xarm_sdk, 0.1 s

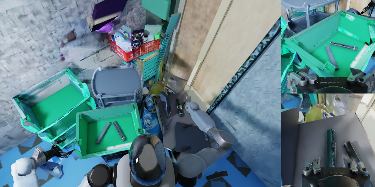R 639 -402 68, 50 2 -86, 5 -100 1, 61. L 229 495 302, 57 -51 -64, -67 -75 0, 103. Camera -104 39 1430, 55 -3 -83, -3 -100 2
right.set_servo_cartesian([639.3, -402.3, 67.8, 179.6, -30.1, 3.3])
right.set_gripper_position(503)
left.set_servo_cartesian([229.5, 495.3, 301.8, -179.8, -50.1, -41.8])
left.set_gripper_position(850)

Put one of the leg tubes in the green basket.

right.set_servo_cartesian([642.1, -402.6, 59.8, 179.7, -30.1, 3.1])
right.set_gripper_position(495)
left.set_servo_cartesian([229.5, 495.3, 301.8, -179.9, -50.0, -41.7])
